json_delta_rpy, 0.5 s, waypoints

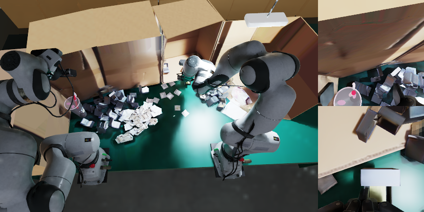R 505 -200 68, 29 -2 -96, -11 -99 -1, 1. L 350 470 394, 47 -2 -88, 3 -100 4, 89. Camera -219 4 1156, 44 -1 -90, -4 -100 -1

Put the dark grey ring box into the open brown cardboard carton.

{"right": {"position": {"x": 53.4, "y": 54.1, "z": -6.9}, "rotation": {"roll": -0.7, "pitch": 0.1, "yaw": 9.3}, "grip": 0.00}}
